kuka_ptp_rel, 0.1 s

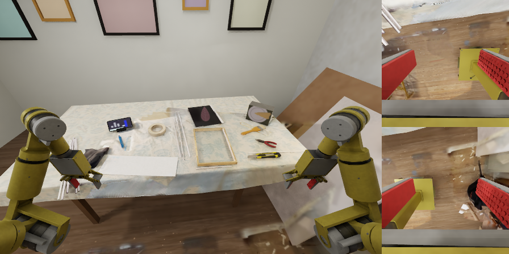R joints -58 84 -108 117 24 -143 -146, 416 -430 123, 2 0 -100, -2 -100 0, 83. L joints -122 -83 109 -117 -26 142 -32, 413 432 118, 1 0 -100, -3 -100 0, 83. Torso joints 387. Base. Head 0 36. Camera 56 0 704, 80 1 -61, 1 -100 0

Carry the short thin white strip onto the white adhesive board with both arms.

SET_base({forward 4.9, left 0.7, turn_left 0.00})
